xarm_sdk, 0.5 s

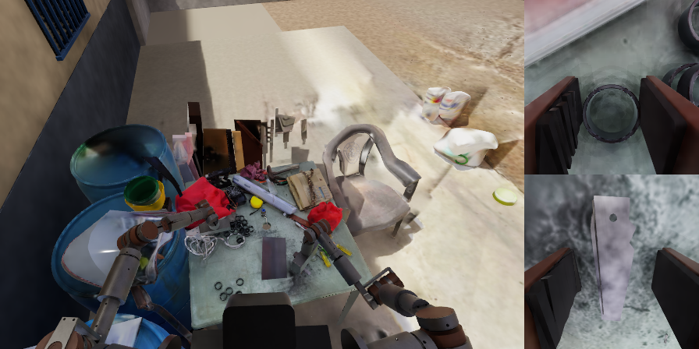R 443 -201 17, 1 0 -100, 75 -67 0, 44. L 650 221 22, 37 9 -92, 22 -98 -1, 32. Camera -114 -10 1256, 68 -1 -73, -3 -100 -2
right.set_servo_cartesian([442.8, -200.6, 17.2, 179.8, -0.5, 48.3])
right.set_gripper_position(519)
left.set_servo_cartesian([649.7, 221.2, 22.3, -179.5, -22.3, 12.4])
left.set_gripper_position(377)

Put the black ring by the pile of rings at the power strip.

right.set_servo_cartesian([442.4, -200.3, 17.2, 179.9, -0.4, 48.3])
right.set_gripper_position(453)
left.set_servo_cartesian([649.7, 220.5, 22.2, -179.6, -22.4, 12.0])
left.set_gripper_position(554)
